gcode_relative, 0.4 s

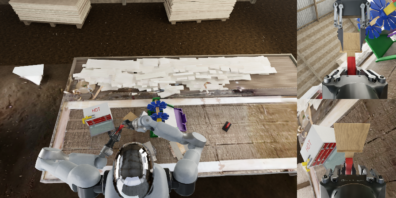R 441 111 194, 29 54 -79, -36 -71 -61, 45. L 452 145 151, 89 -46 0, -36 -70 -62, 22. Camera -109 -34 1412, 54 -3 -84, -4 -100 2

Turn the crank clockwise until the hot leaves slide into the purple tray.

T1 G91 G1 X-0.3 Y-0.7 Z2.1 A0.2 B-0.4 C-0.1 S48.2
T2 G91 G1 X-0.2 Y0.6 Z-1.0 A0.0 B0.0 C0.0 S0.0
